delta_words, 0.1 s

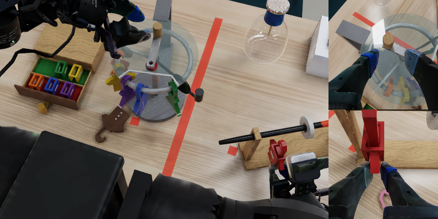R 212 738 253, -16 53 83, 98 0 20, 8. L -37 587 464, 74 64 21, 27 1 -96, 35. Camera 800, 0 89 45, 100 0 0

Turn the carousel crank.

R up 1 away 6 cw 1 tipleft 1 close 8 L down 1 away 1 tipaway 0 open 2
